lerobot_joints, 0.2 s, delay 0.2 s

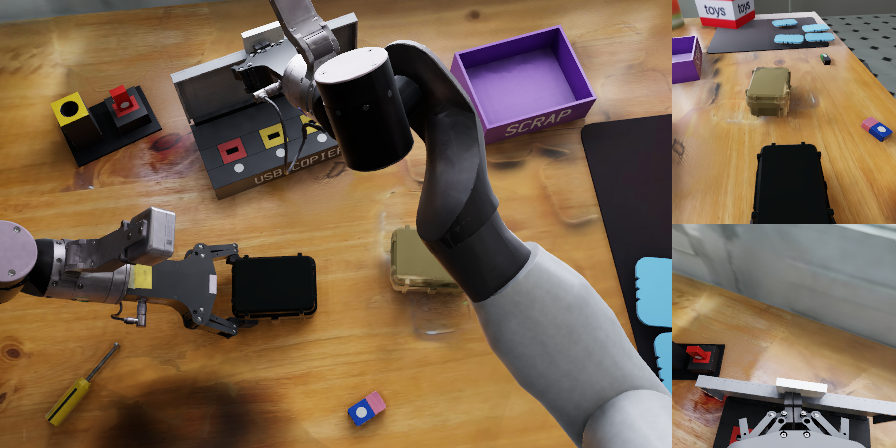R joints 39 -1 -36 -84 44 62 -28, 579 67 146, 68 36 -65, 46 -89 -1, 0. L joints -21 51 44 -89 -24 1 -61, 354 106 18, -1 -84 -54, -100 1 0, 62. Camera 125 14 812, 36 -2 -93, -5 -100 0
{"right_j1.pos": 38.6, "right_j2.pos": -0.6, "right_j3.pos": -36.5, "right_j4.pos": -83.9, "right_j5.pos": 44.0, "right_j6.pos": 62.1, "right_j7.pos": -28.4, "right_grip.pos": 0, "left_j1.pos": -21.1, "left_j2.pos": 50.9, "left_j3.pos": 43.7, "left_j4.pos": -88.8, "left_j5.pos": -23.7, "left_j6.pos": 1.0, "left_j7.pos": -60.6, "left_grip.pos": 88}

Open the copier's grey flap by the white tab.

{"right_j1.pos": 43.7, "right_j2.pos": -0.1, "right_j3.pos": -39.6, "right_j4.pos": -77.1, "right_j5.pos": 46.1, "right_j6.pos": 58.5, "right_j7.pos": -27.3, "right_grip.pos": 0, "left_j1.pos": -21.1, "left_j2.pos": 50.9, "left_j3.pos": 43.7, "left_j4.pos": -88.8, "left_j5.pos": -23.7, "left_j6.pos": 1.0, "left_j7.pos": -60.6, "left_grip.pos": 67}
